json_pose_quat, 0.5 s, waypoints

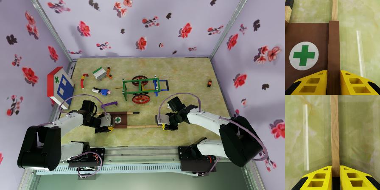R 159 -140 21, -1 44 -90, 100 1 -1, 10. L 155 179 28, 2 -68 -74, -100 -3 1, 17. Camera -106 -5 847, 50 -1 -86, -1 -100 0
{"right": {"position": [0.159, -0.140, 0.021], "rotation": [0.165, -0.687, -0.691, -0.156], "gripper": 0.010}, "left": {"position": [0.155, 0.179, 0.028], "rotation": [0.255, 0.669, -0.648, 0.259], "gripper": 0.017}}

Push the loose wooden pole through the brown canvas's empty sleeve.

{"right": {"position": [0.160, -0.070, 0.031], "rotation": [0.182, -0.674, -0.693, -0.181], "gripper": 0.007}, "left": {"position": [0.158, 0.175, 0.033], "rotation": [0.262, 0.666, -0.642, 0.274], "gripper": 0.014}}
